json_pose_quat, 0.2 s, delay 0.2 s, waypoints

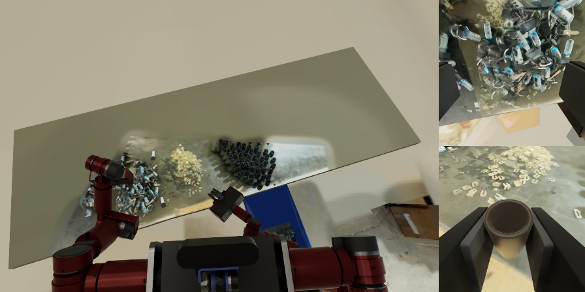R 340 13 37, 62 61 -50, 70 -71 0, 23. L 379 426 160, 1 -1 -100, 0 -100 1, 78. Camera 30 -2 1269, 42 -2 -91, -6 -100 0
{"right": {"position": [0.340, 0.013, 0.037], "rotation": [0.189, -0.802, -0.329, -0.462], "gripper": 0.023}, "left": {"position": [0.379, 0.426, 0.160], "rotation": [0.005, 1.000, 0.001, 0.004], "gripper": 0.078}}

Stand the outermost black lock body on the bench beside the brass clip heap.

{"right": {"rotation": [0.189, -0.801, -0.330, -0.462], "gripper": 0.046}, "left": {"gripper": 0.042}}
